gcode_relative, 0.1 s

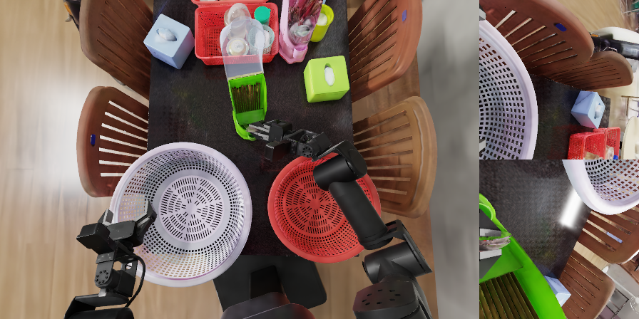R 464 -178 153, 62 60 -50, 77 -33 54, 14. L 361 228 258, 80 -11 -59, -13 -99 1, 107. Camera 288 -104 937, 12 1 -99, -34 -94 -5

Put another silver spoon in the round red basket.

T1 G91 G1 X-0.1 Y0.4 Z25.9 A0.0 B0.0 C0.0 S0.0
